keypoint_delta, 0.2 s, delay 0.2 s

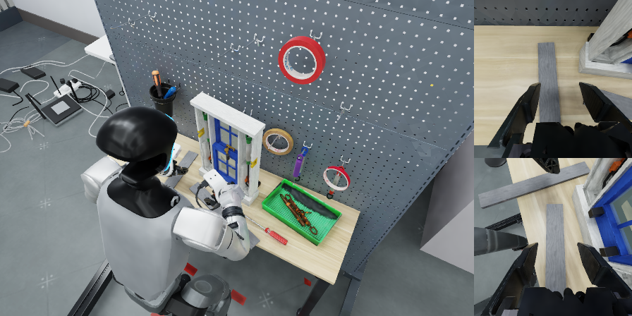R -81 947 608, -44 77 47, 73 0 68, 62. L -217 950 737, 33 75 58, 88 -1 -48, 61. Camera 1014, 0 77 64, 100 0 0

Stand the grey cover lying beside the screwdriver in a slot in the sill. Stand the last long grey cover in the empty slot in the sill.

R500500500497500497503500503 L490496513494506502482504498
